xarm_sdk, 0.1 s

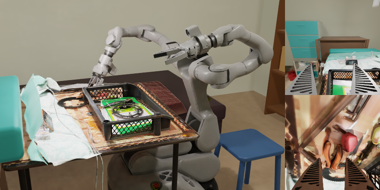R 508 -306 34, 50 16 -85, -29 96 1, 76. L 303 290 361, 97 1 -25, 1 -100 -1, 119. Camera 879 1625 720, -32 -88 -34, -94 34 0
right.set_servo_cartesian([508.4, -306.0, 33.8, 179.1, 32.1, -163.6])
right.set_gripper_position(540)
left.set_servo_cartesian([303.4, 289.6, 360.9, -177.9, -75.6, -1.5])
left.set_gripper_position(844)

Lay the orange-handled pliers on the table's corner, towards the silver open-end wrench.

right.set_servo_cartesian([509.6, -306.0, 25.3, 178.9, 32.0, -164.1])
right.set_gripper_position(553)
